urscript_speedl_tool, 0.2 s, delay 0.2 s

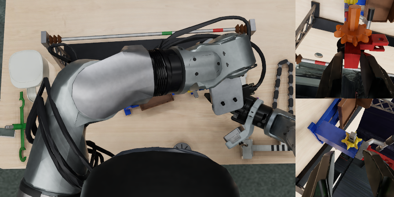R 145 733 143, -81 38 45, -48 -87 -13, 34. L 99 588 182, -7 96 26, -95 1 -30, 20. Camera 821, 0 98 18, 100 0 0

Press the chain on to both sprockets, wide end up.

speedl(in_tool([-0.067, 0.105, -0.137, -0.38, 0.02, 0.40]), a=5) # right
rq_move(168) # right
speedl(in_tool([-0.001, 0.000, -0.003, 0.00, 0.00, 0.00]), a=5) # left
rq_move(255) # left
